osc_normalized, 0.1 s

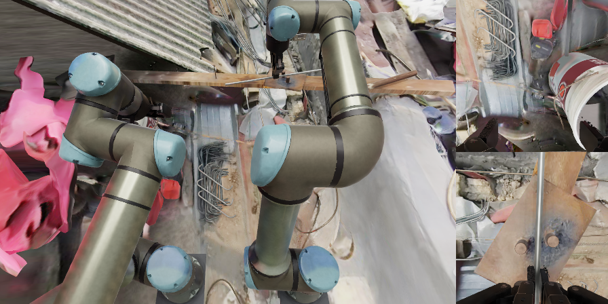R 631 -134 471, 3 -11 -99, -100 -9 -2, 7. L 379 279 515, 49 2 -87, -1 100 2, 88. Camera -119 36 1050, 57 1 -82, 0 -100 -1

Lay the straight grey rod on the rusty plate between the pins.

[0.003, -0.001, -0.006, 0.000, 0.000, 0.000, 1.00, 0.000, 0.000, 0.000, 0.000, 0.000, 0.000, -1.00]
